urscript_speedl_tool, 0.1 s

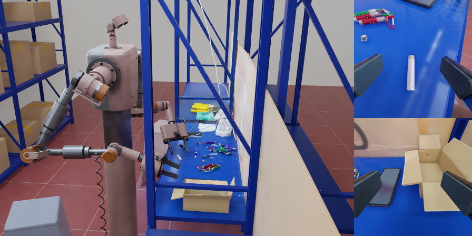R -4 752 1378, 94 34 -8, -10 3 -99, 78. L 13 820 1724, 24 67 -71, -95 0 -32, 78. Camera 867, 0 34 94, 100 0 0

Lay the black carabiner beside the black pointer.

speedl(in_tool([0.000, 0.000, 0.000, 0.00, 0.00, 0.00]), a=5) # right
rq_move(0) # right
speedl(in_tool([-0.017, -0.137, -0.056, 0.20, -0.20, -0.37]), a=5) # left
rq_move(0) # left
